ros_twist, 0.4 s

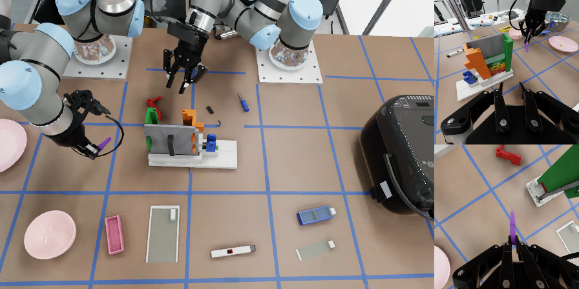R 477 -275 110, -3 10 -99, 54 84 7, 12. L 283 -49 165, 63 -36 -69, -50 -87 0, 41. Camera 826 17 823, -47 7 -88, 2 100 7

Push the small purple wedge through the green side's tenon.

right_twist: {linear: {x: -0.030, y: 0.073, z: 0.026}, angular: {x: 0.10, y: 0.18, z: -1.67}}
right_gripper: {position: 0.000}
left_twist: {linear: {x: 0.000, y: 0.000, z: 0.000}, angular: {x: 0.00, y: 0.00, z: 0.00}}
left_gripper: {position: 0.041}
